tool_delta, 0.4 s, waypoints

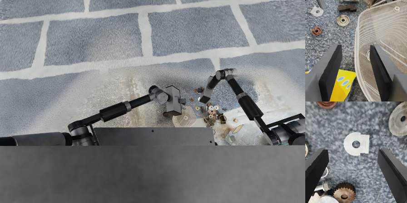R 343 941 398, 0 100 -1, 41 1 91, 44. L 194 849 300, 65 76 0, 1 -1 -100, 24. Base. Camera 984, 0 93 36, 100 0 0

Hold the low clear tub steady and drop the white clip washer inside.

R500501532500500500499 L500500500500500500501 B500500500
